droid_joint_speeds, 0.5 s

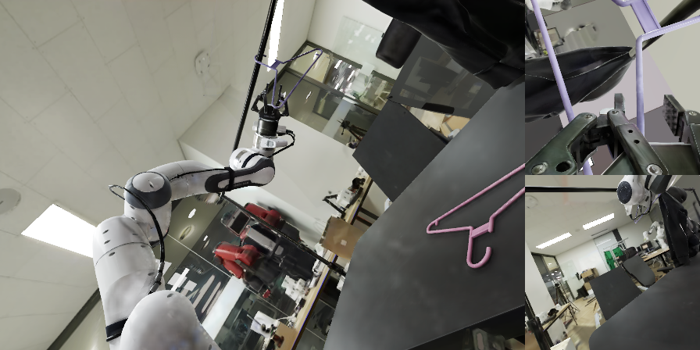R joints 15 29 -6 -83 -104 95 -137, 771 -118 622, 34 -91 25, -39 10 91, 42. Camera -53 -562 327, 68 71 19, 48 -23 -85

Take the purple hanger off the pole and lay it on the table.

[-0.02, 0.01, -0.01, 0.03, 0.00, 0.03, 0.01, 0.98]
